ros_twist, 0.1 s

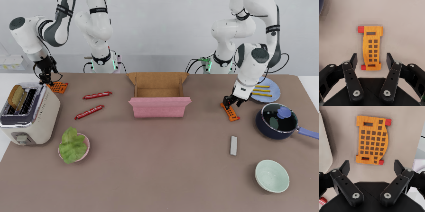R 289 -598 75, -2 4 -100, -100 -1 2, 87. L 445 360 52, 0 0 -100, 29 -96 0, 63. Camera 1052 -32 900, -58 1 -81, 0 100 2

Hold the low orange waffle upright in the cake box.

right_twist: {linear: {x: 0.000, y: -0.023, z: -0.032}, angular: {x: -0.05, y: -0.04, z: -0.13}}
right_gripper: {position: 0.087}
left_twist: {linear: {x: 0.000, y: 0.000, z: 0.000}, angular: {x: 0.00, y: 0.00, z: 0.00}}
left_gripper: {position: 0.063}
